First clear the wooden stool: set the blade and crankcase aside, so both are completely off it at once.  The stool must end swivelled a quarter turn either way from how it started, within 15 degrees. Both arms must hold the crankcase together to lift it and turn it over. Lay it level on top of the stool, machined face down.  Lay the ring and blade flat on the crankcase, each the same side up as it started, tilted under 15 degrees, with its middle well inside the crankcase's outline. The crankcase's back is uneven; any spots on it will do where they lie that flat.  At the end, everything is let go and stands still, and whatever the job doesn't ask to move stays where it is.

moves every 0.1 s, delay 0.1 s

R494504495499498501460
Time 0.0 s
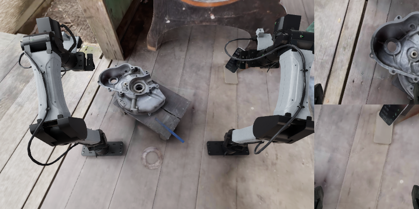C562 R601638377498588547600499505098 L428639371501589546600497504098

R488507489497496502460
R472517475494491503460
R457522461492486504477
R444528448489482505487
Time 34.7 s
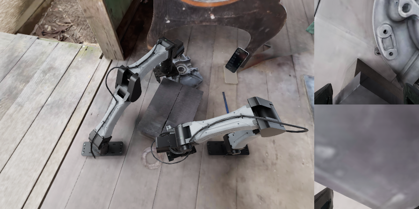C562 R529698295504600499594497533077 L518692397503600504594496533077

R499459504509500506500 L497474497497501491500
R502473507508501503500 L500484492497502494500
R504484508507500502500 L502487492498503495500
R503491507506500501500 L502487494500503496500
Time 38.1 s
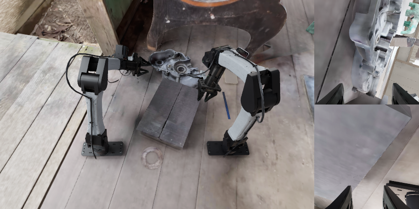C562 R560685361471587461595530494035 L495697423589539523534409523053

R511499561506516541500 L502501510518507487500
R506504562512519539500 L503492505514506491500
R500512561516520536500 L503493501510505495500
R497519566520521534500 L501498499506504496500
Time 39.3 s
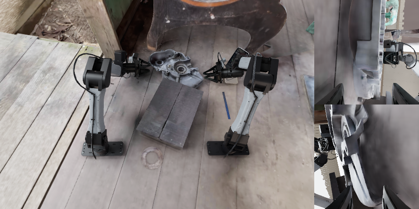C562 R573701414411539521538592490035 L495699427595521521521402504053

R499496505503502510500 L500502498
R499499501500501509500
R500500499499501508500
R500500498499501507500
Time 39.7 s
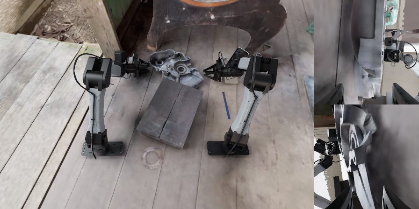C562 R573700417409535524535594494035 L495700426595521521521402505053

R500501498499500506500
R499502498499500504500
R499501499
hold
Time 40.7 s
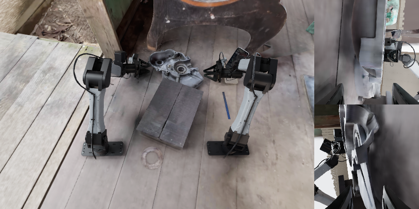C562 R573700416408530524529596493035 L495700426595521521521402505053

R489503502501499501500 L515499509500503501500
R484503503501498502500 L521498513502504500500
R479505501501497503500 L526500513502505500500
R478505502501496503500 L527503511500505501500
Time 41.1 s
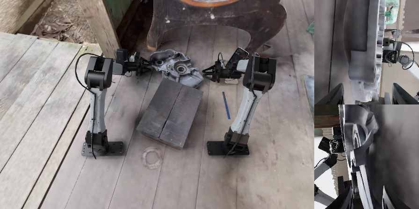C562 R572701416407529525528596494035 L497699428596521520521402505053

R479506503501497503500 L526502511500505501500
R483506503500497503500 L521501510500504501500
R486505502500498502500 L517502509500503501500
R491503502 L512502506
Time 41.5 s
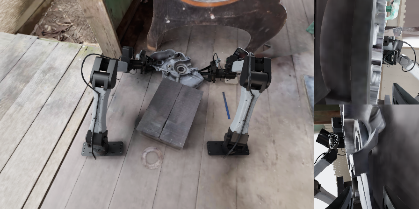C562 R565702417406525521525597495035 L505699431597522514521402505053

R494501502 L509500504
R496501501 L507499503
R496501500 L505499503503501500500
R496502500 L505499504503501500500
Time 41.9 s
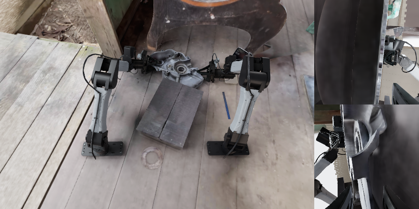C562 R564702417405525521524597495035 L507700432597522513521403506053

R496502499 L505499504503501500500
R496501499 L504499503503501500500
R498502499 L503498501
L502497501
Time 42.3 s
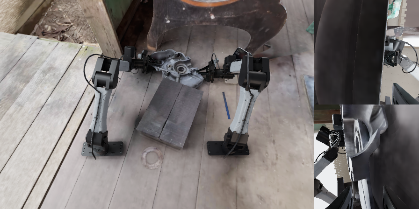C562 R563703417405525520524597495035 L507700432597522513522402505053

L502497501
L502497501
L502497501
L501498501
L501497501
L501497501
L501497501
L501497501
L501498501
R500500501500500500494 L501498501501500500494
R500500501500500500494 L501498501501500500494
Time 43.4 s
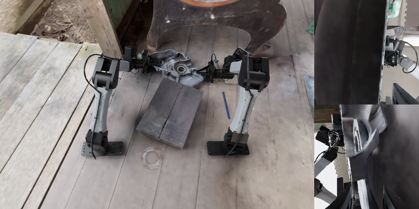C562 R563703417405525520524597495034 L508700432597522513522403504052

R500499501501500500489 L501497500501500500489
R500499501501500500489 L501495500501501499489
R500498501501500500489 L501494500502501499489
R500499501500500500489 L501492499502502499489
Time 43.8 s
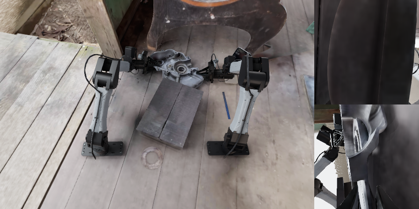C562 R563703417405524520524597496020 L508702433596524514523403506038

R500499501499500500490 L501490499503502498489
R500500500496501500491 L501490499503502498489
R500501499493502499492 L501490499504502498494
R500502499493502499495 L501491499504502498494
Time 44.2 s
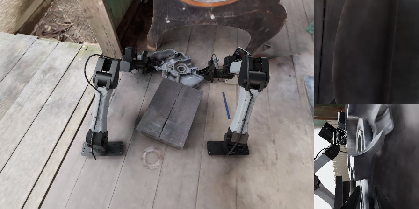C562 R563702418405522520523597504016 L507702433596524514523403508035

R500502499492502499495 L501491498505503498494
R500503499492502499504 L501491498505503499504
R500503499492502499500 L501491499505502499500
R500503499492502499500 L501491499505502499500
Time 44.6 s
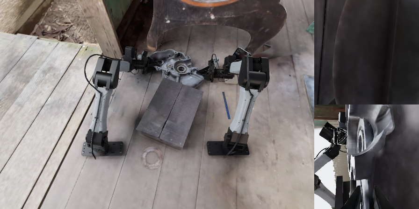C562 R563702418405522520523597504015 L507702433596524514523403508035

R500503499492502499500 L501492498504502499500
R501502499493502499500 L502492498505502499500
R501502498493502499500 L502492498505502499500
R502502498493502499500 L502492498504502499500
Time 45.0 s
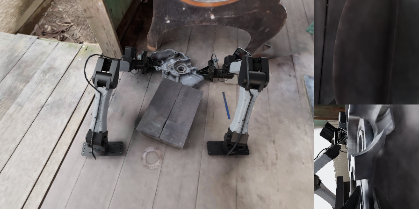C562 R563702418404522520523597503015 L507702433596524514523403508035

R502502498493502499500 L503492498504502499500
R502502498493502499500 L502492498504502499500
R502502498493502499500 L502492498504502499500
R502502498494502499500 L502493498504502499500
R502502498494502499500 L502493498504502499500
R502502498494502499500 L502492499504502499500
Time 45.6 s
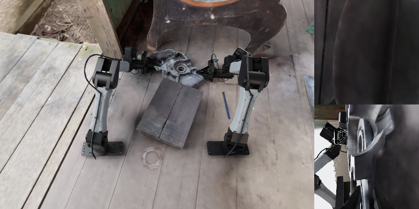C562 R563702418404521520523597503015 L507702433596524514523403508035

R502502499493502499500 L502492498504502499500
R502502499493502499500 L502492499504502499500
R502500500493502499500 L502490500504502499500
R502498502493501499500 L502488502504502499500
R501489505494501499500 L502480505504502499500
R501481509494501499500 L502472508504502499500
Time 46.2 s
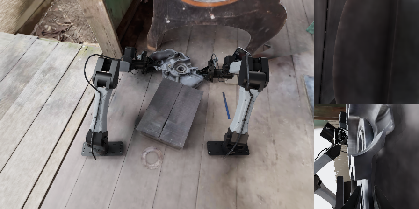C562 R562702418404522520522597502015 L507702433596524514523403509035

R502469510497502499500 L503457509506503499500
R503457511500502500500 L503443510509503499500
R505445506508501499500 L505429503517505498500
R506434504517500499500 L506414498525507498500
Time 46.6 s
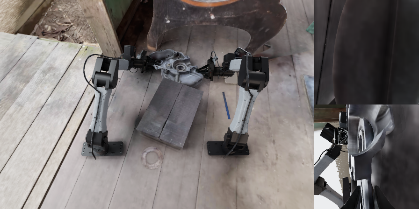C562 R561699418404523518522597495015 L506700434596525512523404516035

R507425501529498498500 L507401492536510498500
R509424498538497498500 L507395485545512498500
R508429494543496498500 L506398478550514498500
R507438492544495498500 L505404474550515497500
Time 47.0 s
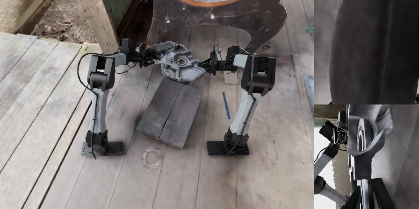C562 R561683417405523520525596509015 L506684431596524512524403501035

R502448494547493498500 L499413476553515497500
R497454496551490498500 L494416478557516496500
R489459498555488499500 L486418480562516496500
R482461500559486498500 L479417482566516496500
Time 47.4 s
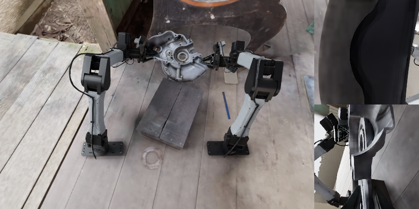C562 R560672413404520521527589537015 L504673426596523513526408471036

R479462501563485498500 L475417480569516496500
R480460502566486498500 L475418478570517497500
R487464502570487499500 L483426473572519497500
R494468502574489500500 L491435469573521498500
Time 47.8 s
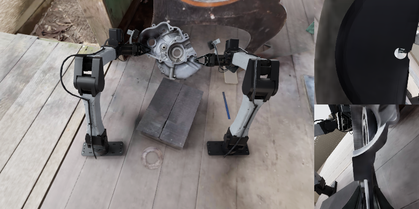C562 R551668411402515514520570569014 L495663425596520518527430434036

R503474498577491501500 L500451463574524498500
R507480494579491501500 L505463461575525498500
R509480493581492501500 L507472459575526497500
R511476494584492501500 L508476458575526496500
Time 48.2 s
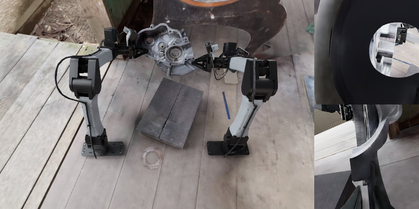C562 R549673409402513513516529594015 L493660419598514515519475405036

R513472493585492502500 L509479456575525495500
R515467492585491501500 L510482455574524495500
R514464488583491500500 L510486455571522496504
R513462482580491499500 L508489456568520497500
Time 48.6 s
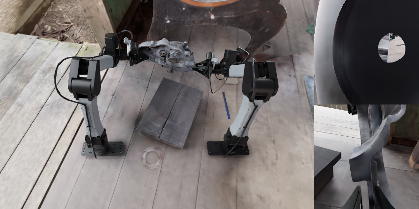C562 R552679407402511518515475596015 L495664412599508509506532405036

R511461476576491498500 L507492456564518497500
R510460472574491498500 L506496458560516497500
R510460470571493496500 L505500462558513497500
R509463469568494495500 L505504467556510497504
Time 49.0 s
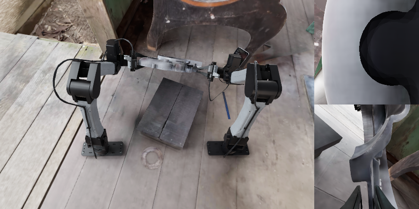C562 R555680403403510523510430571016 L497666401600505498496575434037

R508469463562495494500 L504509469550507497500
R506475459557495493500 L504513470546504497500
R506486450548496493500 L504518468537502497500
R506494445541497494500 L504521467531501497500
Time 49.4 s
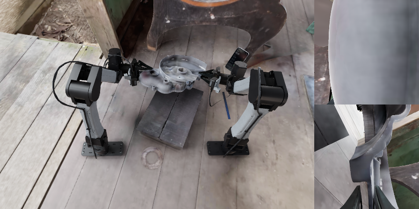C562 R558679393405507530504407536016 L499671388599502488494595470037

R505501449533498495500 L504522473523499498500
R503504457529498496500 L503521481519498499500
R502503472525496497500 L502517495516496499500
R501504483522496497500 L501517504513495499500
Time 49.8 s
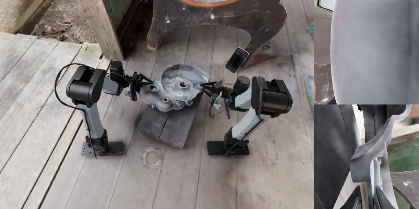C562 R560684379407506535501402520016 L500680375598502483496599487037

R500507491519495497500 L500519511509495500500
R499512492515495498500 L499522513506495500500
R499510492514495498500 L499520514504495500500
R499508492512495498500 L499517513503495500500
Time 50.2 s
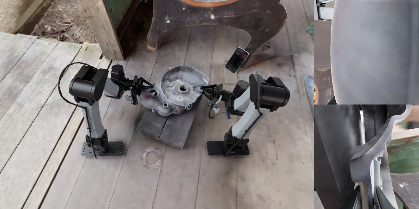C562 R560687378407505536499401511016 L501684373598502483497600496037

R498508490508495499500 L498514512499495501500
R498508490505495499500 L498512512496495501500
R498508490504495499500 L498511512494495502500
R497508490503495499500 L498511512493495502500
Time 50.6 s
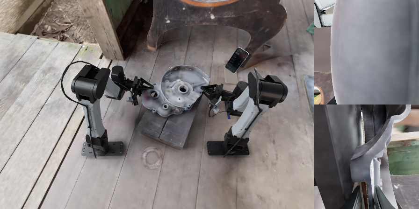C562 R561687378407503536498400505016 L501685374598502482499600502037

R497508490503496499500 L498511512493494502500
R497508490503496499500 L498511512493494502500
R497508490503496499500 L498511512493495502500
R498508490502496499500 L498510512493494502500
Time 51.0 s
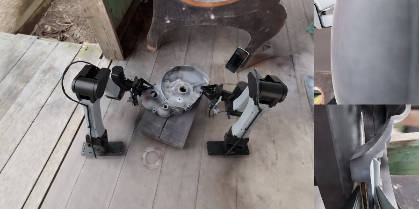C562 R561687378407503536498400503016 L501685374598501482499600503037

R498508491502496499500 L499509511493494502500
R498507491502496499500 L500507510494494502500
R498507492502496499500 L500506510495494502500
R498507492502496499500 L500505509495494502500
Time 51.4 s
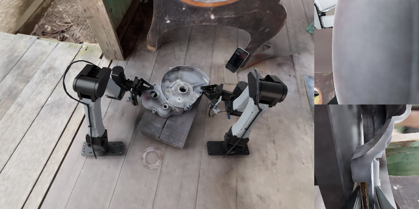C562 R561687378406503535498400503015 L501686374598501481499600501037

R498507492502497499500 L500505509496494502500
R498507491502497499500 L500505509496494502500
R498507492502497499500 L500505508496494502500
R498506492502497499500 L500504508496494502500
R498506492502497499500 L500504508497495501500
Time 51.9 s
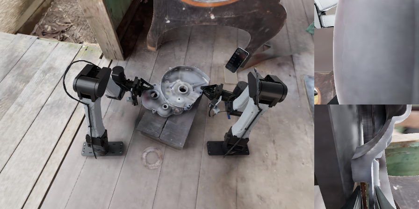C562 R561687378406503535498400503015 L501687374598501481499600499037

R498506492502497499500 L500503507498495501500
R498506492502497499500 L500503507498495501500
R498506492502497499500 L500503507498495501500
R498506492502497499500 L500503507499495501500
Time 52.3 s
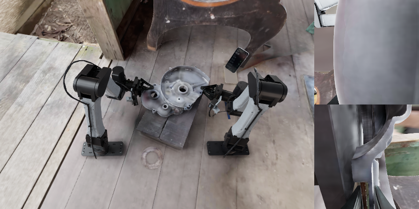C562 R561687378406503535498400503015 L501687374598501481498600499037

R498506492502497499500 L500502506499495501500
R498506492502497499500 L500502506499495501500
R498506492502497499500 L500502506499496501500
R498506492502497499500 L500502506499496501500
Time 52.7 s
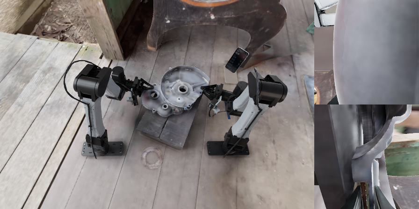C562 R561687378406503535498400503015 L501687374598501481498600499037

R498506492502497499500 L500502505499496501500
R498506492502497499500 L500502505499496501500
R498506492502497499500 L500502505499497501500
R497506492502497499500 L500502505499497501500
R498506492502497499500 L500502505498497501500
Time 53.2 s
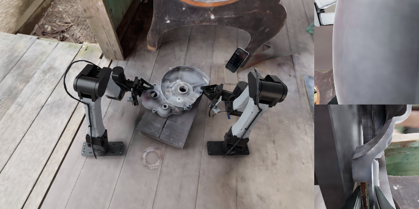C562 R561687378406503535498400503015 L501687375598501482498600498037

R498506492502497499500 L500501504
R498506492502497499500 L500500503
R497506492502497499500 L500500503
R497506492502497499500 L500500503
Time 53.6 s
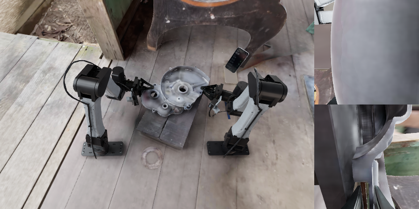C562 R561687378406503535498400503015 L501687375599502483498600498037

R498506492502497499500 L500500503
R498506492502497499500 L500500503
R497506492502497499500 L501500502
R498506492502497499500 L501500502
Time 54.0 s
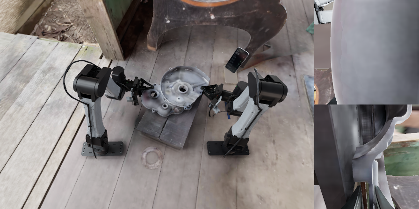C562 R561687378406503535498400503015 L501687375599502484498600498037

R498506492502497499500 L500500502
R497506492502497499500 L500500502
R497506492503497499515 L501500502500499500529
R498505492503497499515 L501499502500499500529
R498506492504497498511 L501497490501506499518
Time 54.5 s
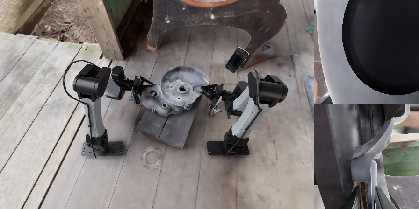C562 R561686378406503534498400503022 L501688381600504495496600497055

R497510492502498498500 L502497474501514497500
R500510492503500498500 L500497474502514497500
R502510491504502498500 L498496475502512497500
R508510490504506497500 L492497477502510498500
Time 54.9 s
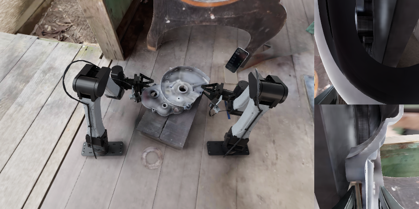C562 R561686378406502534498400502027 L500688383600504499496600499065

R514511488504509497500 L488498478501508498500
R521509489502514497500 L480498480501505498500
R526506490502518496500 L476498480500504498500
R529501496497523496500 L474498485501502498500
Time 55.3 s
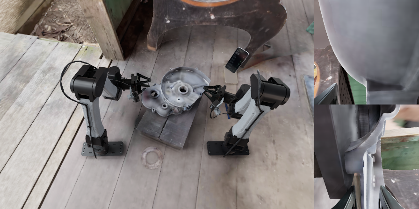C562 R565687376410503543499400505027 L496688385600505508495600499065

R529495503495525496500 L474496489501501498500
R528484513496524495500 L474497496501500499500
R526486513490523498500 L474497500501500499500
R523494509480522502500 L476495499495498498500
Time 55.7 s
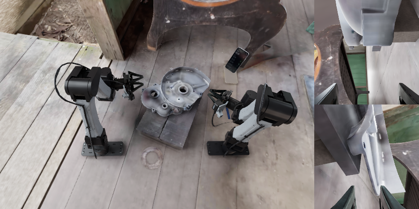C562 R573688374423512562508404527028 L485688392597506524494600498065

R522499507474522505500 L478492497489497497500
R522500507472522506500 L484484487474494494500
R523499508471522506500 L489478478461491491500
R523498507471522505500 L494476469448487487500
